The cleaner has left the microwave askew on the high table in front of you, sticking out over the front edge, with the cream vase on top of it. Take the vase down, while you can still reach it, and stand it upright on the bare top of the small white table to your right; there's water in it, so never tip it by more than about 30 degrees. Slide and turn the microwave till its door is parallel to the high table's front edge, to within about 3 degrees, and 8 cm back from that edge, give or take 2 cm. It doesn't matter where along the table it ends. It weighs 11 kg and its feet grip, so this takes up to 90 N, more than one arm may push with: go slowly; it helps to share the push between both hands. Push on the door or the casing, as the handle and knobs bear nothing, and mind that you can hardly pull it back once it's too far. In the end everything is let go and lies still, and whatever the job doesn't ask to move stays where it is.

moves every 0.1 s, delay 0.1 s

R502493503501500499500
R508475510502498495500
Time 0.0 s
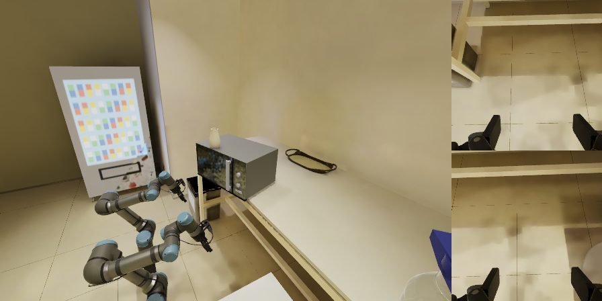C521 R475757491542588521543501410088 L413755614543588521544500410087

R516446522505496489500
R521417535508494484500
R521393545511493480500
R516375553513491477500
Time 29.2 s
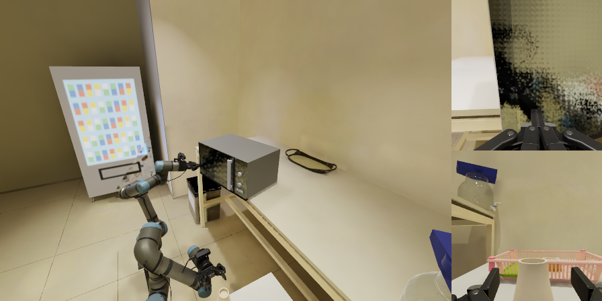C521 R492738416552476418415500447088 L457661589590517540541500409000

L496500492
L500500497
L500499502
L504498511
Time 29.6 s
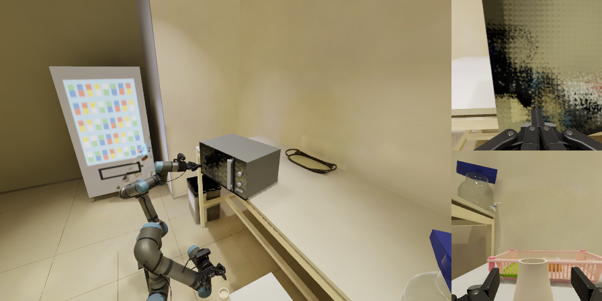C521 R492738416552476418415500447088 L457661588590517541541500409000

L506496515
L506495515
L505495515
L500500500
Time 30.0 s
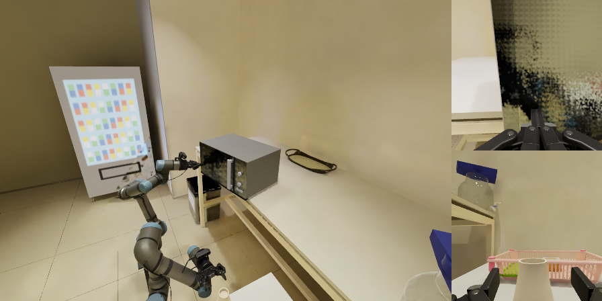C521 R492738416552476418415500447088 L459661591590517540541500409000

L500500500500500500500
L497504486
L498501494
L498501496
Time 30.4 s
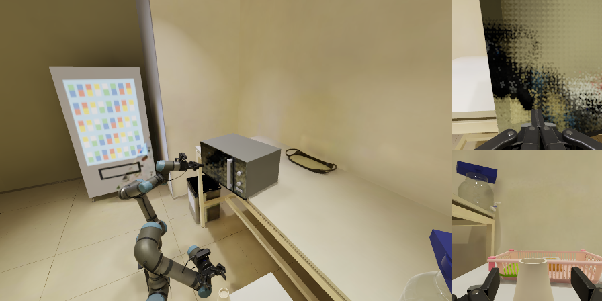C521 R492738416552476418415500447088 L459661590590518540541501409000

L501499505
L503497511
L505496516
L505495516500499500500
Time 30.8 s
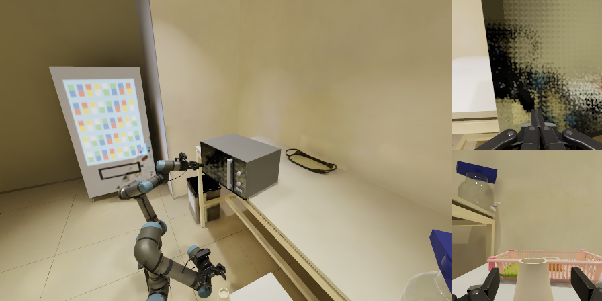C521 R492738416552476418415500447088 L459661592590518540541501409000

L505496516
L500500500500500500500
L500500500
L496503488
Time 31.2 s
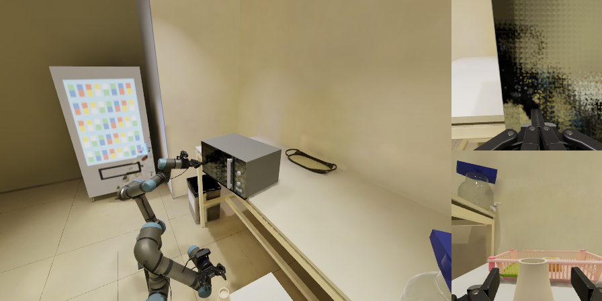C521 R492738416552476418415500447088 L460660595590518540541501409000

L497503487
L500500501
L502498508
L505496516500499500500
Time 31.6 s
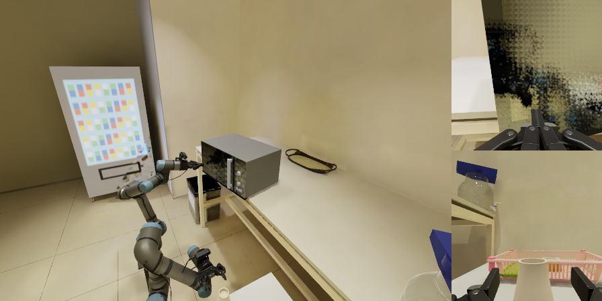C521 R492738416552476418415500447088 L459661593590518540540501408000

L505495515
L505495515
L505495516500498500500
L500500500500500500500
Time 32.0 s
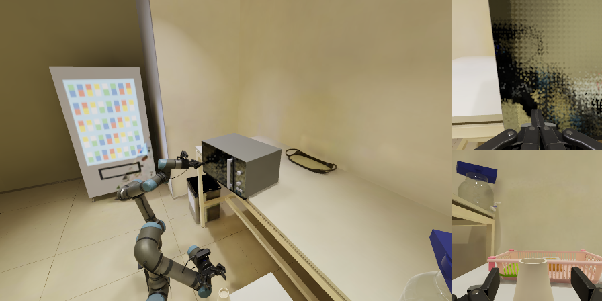C521 R492738416552476418415500447088 L460660596590518540540501409000

L500500500
L496503488
L497503489
L502499501
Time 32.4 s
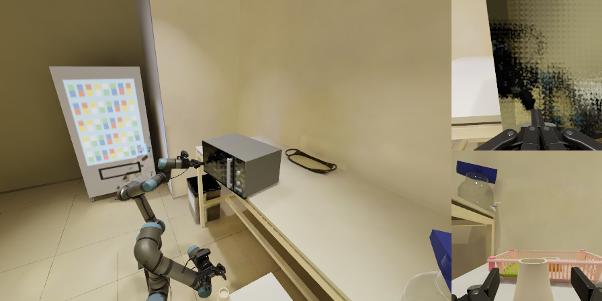C521 R492738416552476418415500447088 L460660596590518540540501408000

L506497510500499500500
L509495513
L509495513500498500500
L509495513
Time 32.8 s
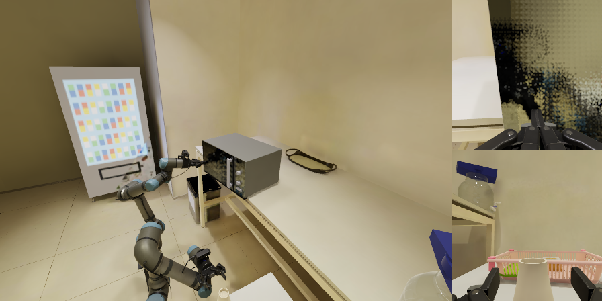C521 R492738416552476418415500447088 L462660598590518540541501409000

L500500500500500500500
L500500500
L491506486
L497500498
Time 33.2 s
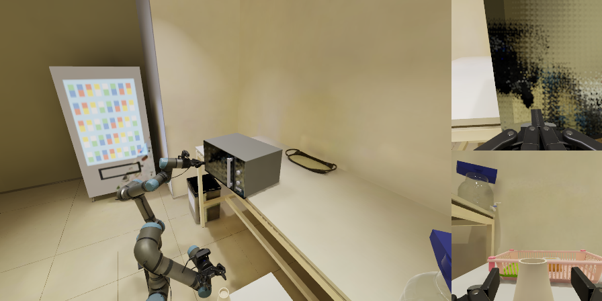C521 R492738416552476418415500447088 L462660598590518540541501409000

L498501497
hold
hold
hold
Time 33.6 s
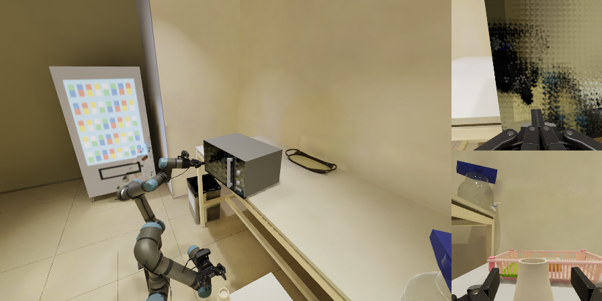C521 R492738416552476418415500447088 L461660598590518540541501409000

hold
L503498504
L506497509500499500500
L509495514
L509495514
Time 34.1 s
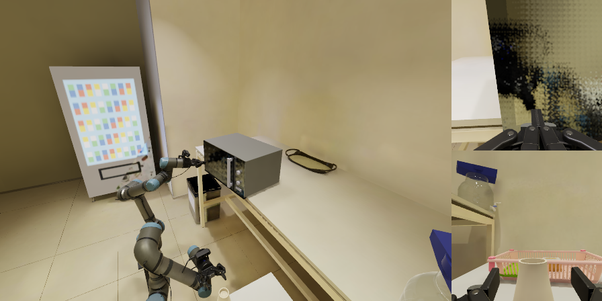C521 R492738416552476418415500447088 L463660600589518541541501409000

L509495514500499499500
L500500500500500500500
L500500500
L495505490
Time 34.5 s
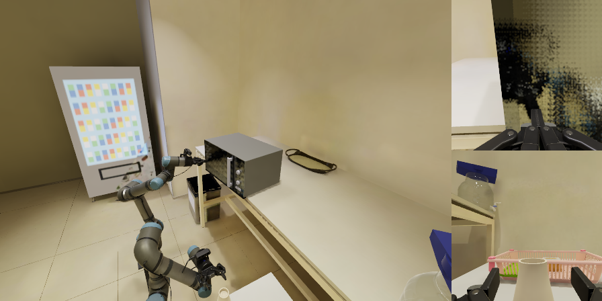C521 R492738416552476418415500447088 L465659603589518541542501409000

L497502493
hold
L502499505
L504497511
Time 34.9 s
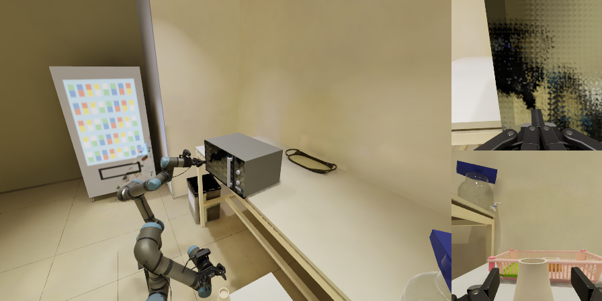C521 R492738416552476418415500447088 L464660601589519541541501409000

L507495515500499499500
L507495515
L500500500500500500500
L500500500
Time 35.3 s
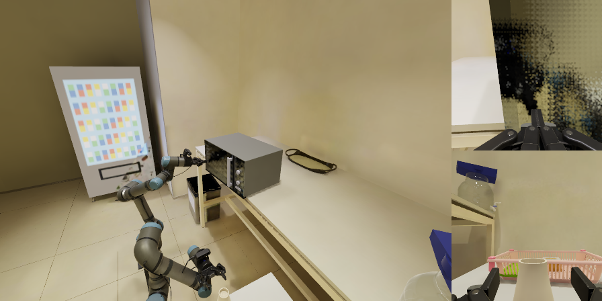C521 R492738416552476418415500447088 L465659603590519540541501409000

hold
L498500498
L504498504
L509497508
